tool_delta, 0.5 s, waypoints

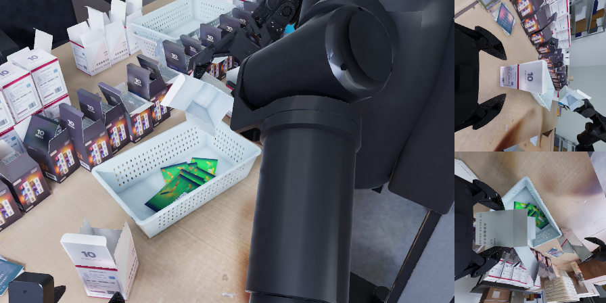R -45 554 818, -61 78 -16, -78 -62 -6, 85. L -240 682 402, 11 47 87, 99 0 -12, 92. Camera 770, 0 67 75, 100 0 0

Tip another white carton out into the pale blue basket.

R491396467495540550495 L500500500500500500500
